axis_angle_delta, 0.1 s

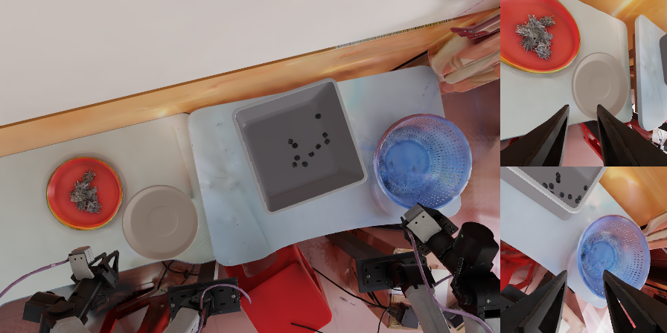R 202 -281 258, 54 11 -83, 63 -71 31, 48. L 177 523 147, 53 -28 -80, 10 -92 38, 37. Camera 395 166 1109, -2 -6 -100, -12 -99 6

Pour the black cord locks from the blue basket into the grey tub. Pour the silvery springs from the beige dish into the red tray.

right position: 0.0 0.0 0.2; rotation: -0.07 -0.38 0.92 0.3; gripper: 5.0
left position: -0.2 0.1 0.1; rotation: 0.74 0.55 -0.40 0.5; gripper: 3.8
